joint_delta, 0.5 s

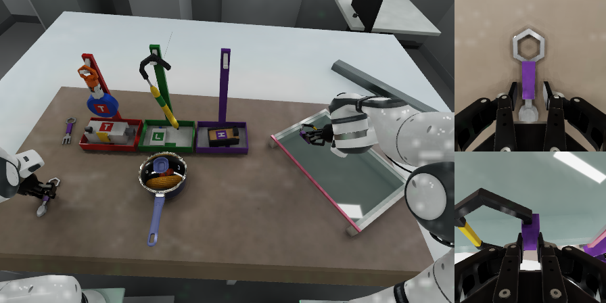R joints 0 15 1 -124 76 155 81, 654 -357 80, 50 42 -76, -57 82 8, 19. L joints 7 -10 23 -158 2 154 29, 342 627 17, 7 0 -100, 6 -100 0, 41. Camera 5 0 851, 57 -2 -82, 4 -100 5

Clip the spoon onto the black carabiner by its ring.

R500500500500500500500481 L500500500500500499500460
